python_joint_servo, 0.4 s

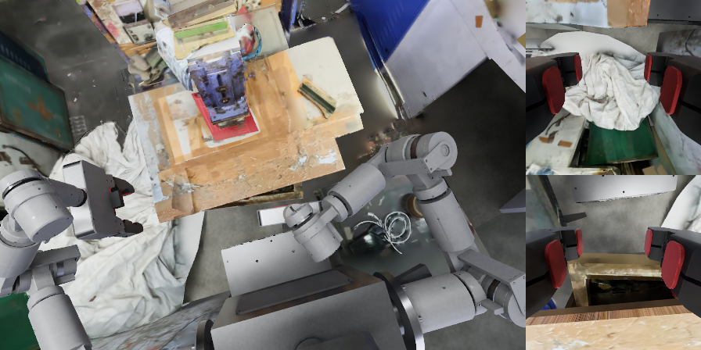R joints -164 -105 -163 -95 -76 -103 119, 269 -57 -73, 6 -1 -100, 11 99 0, 106. L joints -158 -63 136 -103 -76 127 24, 394 413 54, -3 2 -100, -100 0 3, 106. Camera 235 27 1001, 17 -4 -98, -25 -97 0
right.servo_j([-2.870, -1.828, -2.845, -1.655, -1.335, -1.802, 2.079])
right.gripper.move(0.106)
left.servo_j([-2.757, -1.091, 2.381, -1.796, -1.327, 2.216, 0.416])
left.gripper.move(0.106)

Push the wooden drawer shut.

right.servo_j([-2.686, -1.832, -2.705, -1.566, -1.119, -1.874, 2.097])
left.servo_j([-2.756, -1.083, 2.375, -1.796, -1.328, 2.215, 0.420])
